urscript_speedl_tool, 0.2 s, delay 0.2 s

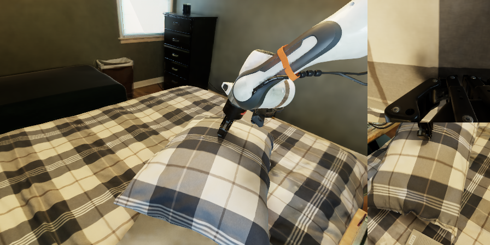R 163 446 648, -24 97 11, -42 0 -91, 9. Camera 715, 3 51 86, 100 -5 0

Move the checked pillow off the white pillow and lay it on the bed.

speedl(in_tool([0.073, -0.168, -0.043, 0.05, 0.00, 0.16]), a=5)
rq_move(255)
